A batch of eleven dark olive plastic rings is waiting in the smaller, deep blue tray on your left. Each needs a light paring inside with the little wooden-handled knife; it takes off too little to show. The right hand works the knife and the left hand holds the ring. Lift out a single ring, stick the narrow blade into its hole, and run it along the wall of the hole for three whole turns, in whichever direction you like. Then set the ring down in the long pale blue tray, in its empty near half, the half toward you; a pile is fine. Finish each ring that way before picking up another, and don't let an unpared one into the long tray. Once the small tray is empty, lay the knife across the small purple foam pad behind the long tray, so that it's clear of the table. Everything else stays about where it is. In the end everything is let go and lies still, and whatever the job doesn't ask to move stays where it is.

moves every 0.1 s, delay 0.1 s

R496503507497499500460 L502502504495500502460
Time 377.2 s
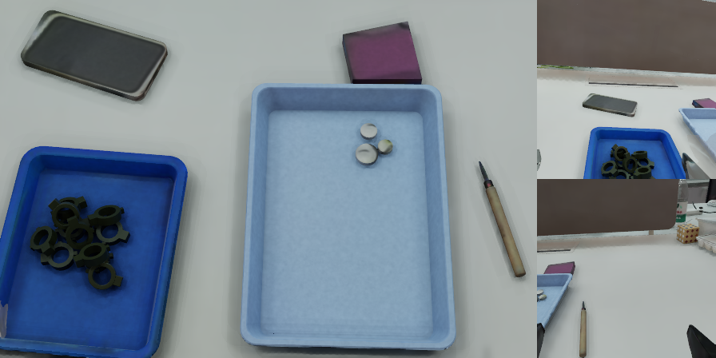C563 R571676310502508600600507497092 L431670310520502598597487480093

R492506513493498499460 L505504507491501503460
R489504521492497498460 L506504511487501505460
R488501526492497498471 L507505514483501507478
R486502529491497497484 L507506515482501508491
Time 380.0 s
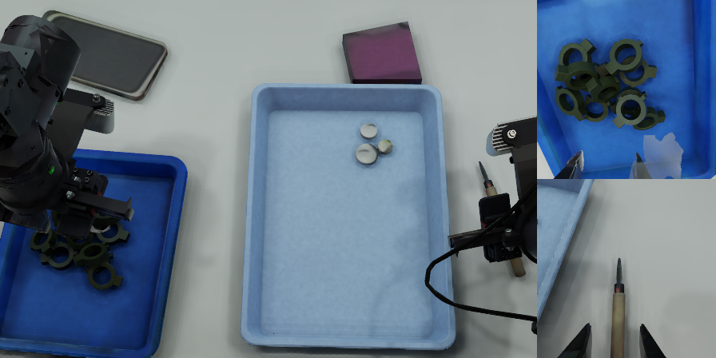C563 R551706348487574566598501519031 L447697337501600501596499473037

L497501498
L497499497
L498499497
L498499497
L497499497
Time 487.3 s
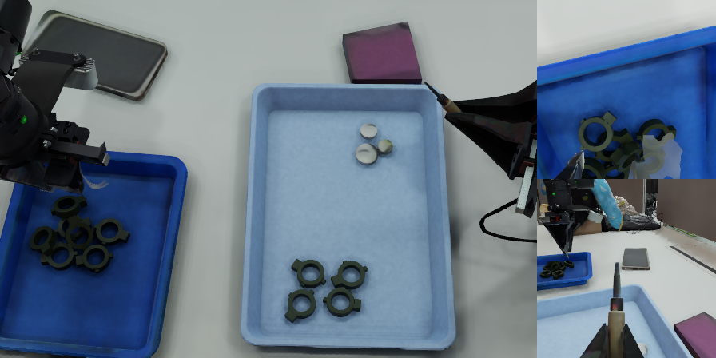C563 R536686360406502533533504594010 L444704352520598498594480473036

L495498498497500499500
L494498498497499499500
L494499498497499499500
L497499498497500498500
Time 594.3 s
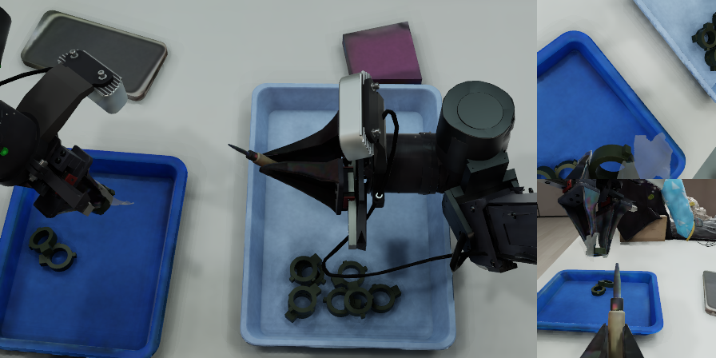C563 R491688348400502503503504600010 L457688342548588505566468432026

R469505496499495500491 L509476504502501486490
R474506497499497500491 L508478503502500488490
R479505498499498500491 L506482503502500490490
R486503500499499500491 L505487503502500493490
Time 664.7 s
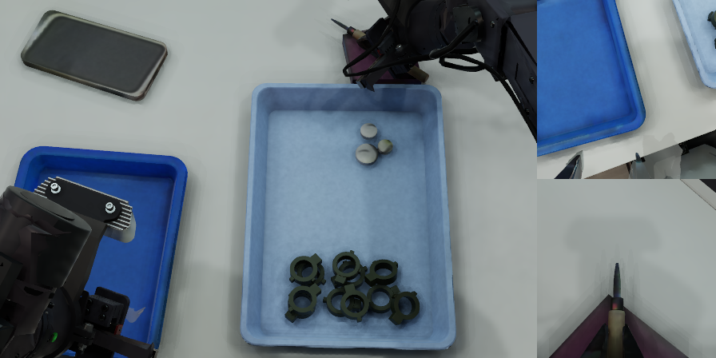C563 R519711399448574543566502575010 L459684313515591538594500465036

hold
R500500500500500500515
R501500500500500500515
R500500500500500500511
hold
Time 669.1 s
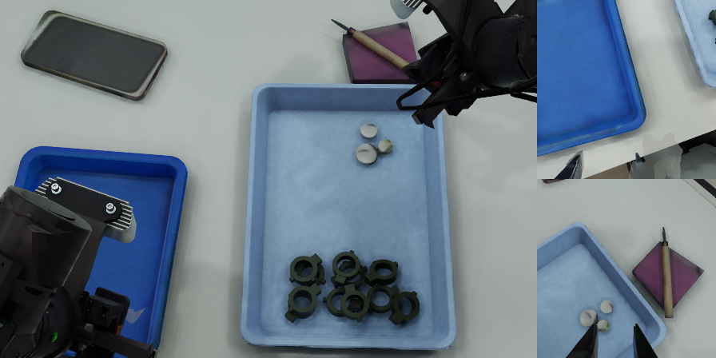C563 R528683372448574544566502575023 L459684313515591538593500464036

done
